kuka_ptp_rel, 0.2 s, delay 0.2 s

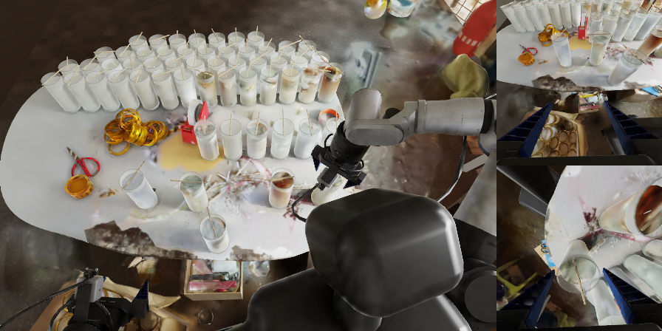R joints 50 -143 -67 -113 63 -69 22, 345 -207 151, -3 7 -100, 85 52 1, 96. L joints 66 50 69 -131 124 53 137, 238 414 195, 74 -31 -60, -39 -92 -1, 103. Camera 27 164 921, 49 -16 -85, -33 -94 -1

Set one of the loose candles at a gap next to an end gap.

R: PTP_REL {A1 -0.21, A2 0.04, A3 0.02, A4 0.07, A5 -0.12, A6 -0.03, A7 -0.10}
R: GRIP(95.3)
